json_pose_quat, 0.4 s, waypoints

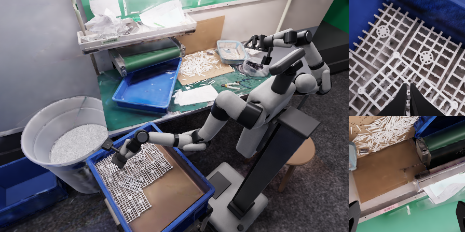R 278 -251 403, 79 0 -61, 29 88 37, 89. L 382 606 26, 47 34 -81, 49 -87 -8, 3. Camera -212 714 983, 50 -43 -75, -65 -76 0
{"right": {"position": [0.278, -0.251, 0.403], "rotation": [0.427, 0.217, 0.871, 0.105], "gripper": 0.089}, "left": {"position": [0.382, 0.606, 0.026], "rotation": [0.113, -0.924, -0.231, -0.283], "gripper": 0.003}}

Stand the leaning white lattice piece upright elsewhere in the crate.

{"left": {"position": [0.381, 0.605, 0.041], "rotation": [0.113, -0.921, -0.235, -0.289], "gripper": 0.000}}
